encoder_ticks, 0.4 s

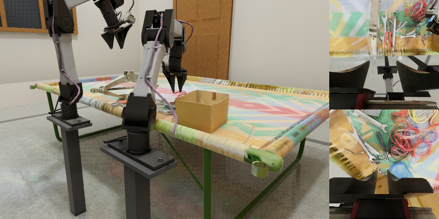R joints 30 129 123 -73 -7 -37, 397 -3 106, 11 20 -97, 92 -39 2, 31. L joints 11 86 110 -88 6 10, 273 271 300, 46 -2 -89, -2 -100 1, 87. Camera -369 -711 283, 68 69 -25, 71 -70 0
2389,3517,3450,1222,1972,1629,31,2168,3021,3302,1048,2116,2167,87

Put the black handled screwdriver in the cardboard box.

2414,3681,3601,1217,1866,1423,30,2168,3021,3302,1048,2116,2167,87
